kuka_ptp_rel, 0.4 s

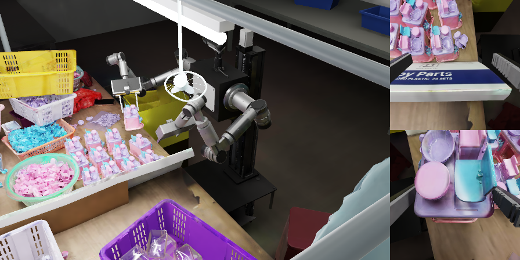R joints 160 -74 -88 -82 65 129 -35, 520 -214 195, 18 64 -75, 96 -28 -1, 77. L joints -158 -79 102 -94 -80 126 25, 518 237 275, 0 -62 -79, -100 0 0, 92. Torso joints 444. Base. Camera 1144 1497 1278, -43 -70 -56, -85 52 0

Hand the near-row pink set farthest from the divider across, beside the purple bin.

R: PTP_REL {A1 3.84, A2 -1.18, A3 -0.18, A4 2.56, A5 0.53, A6 1.45, A7 0.11}
R: GRIP(36.3)
